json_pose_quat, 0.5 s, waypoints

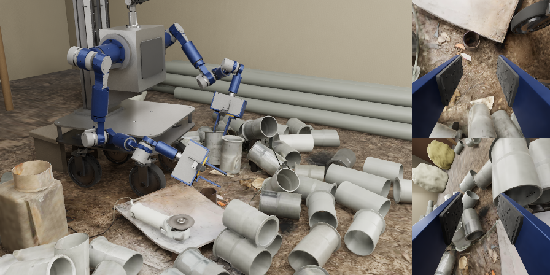R 555 -382 282, 88 17 -45, -28 -57 -77, 43. L 411 39 317, -18 -37 -91, -98 7 17, 42. Camera 999 -1733 967, -33 88 -34, 94 35 0
{"right": {"position": [0.555, -0.382, 0.282], "rotation": [0.305, -0.776, 0.351, -0.427], "gripper": 0.043}, "left": {"position": [0.411, 0.039, 0.317], "rotation": [0.200, 0.677, -0.705, 0.072], "gripper": 0.042}}

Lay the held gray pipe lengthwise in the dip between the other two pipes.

{"right": {"position": [0.552, -0.383, 0.286], "rotation": [0.301, -0.779, 0.352, -0.423]}, "left": {"position": [0.411, 0.040, 0.317], "rotation": [0.200, 0.676, -0.706, 0.073], "gripper": 0.043}}
